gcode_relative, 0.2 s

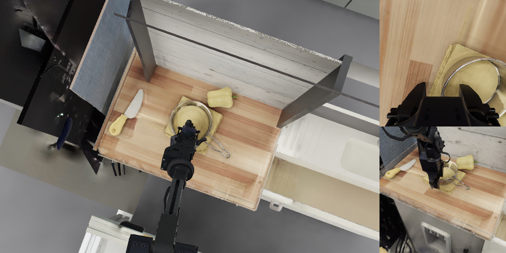R 319 56 32, 15 3 -99, 95 28 15, 46. Camera 231 23 1005, 12 4 -99, 35 -94 0

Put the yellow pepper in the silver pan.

G91 G1 X-0.6 Y-0.6 Z5.2 A-0.3 B-0.4 C-0.2 S56.0
